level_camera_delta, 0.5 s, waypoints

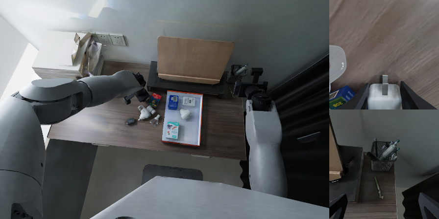R 404 711 401, 18 61 77, 98 -15 -12, 89. L -144 925 420, 0 100 0, -59 0 81, 38. Base. Head 5 69. Camera 945, 0 94 35, 100 1 0

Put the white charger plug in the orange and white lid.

R500500500 L505498496501501500462 B500500500 E500501
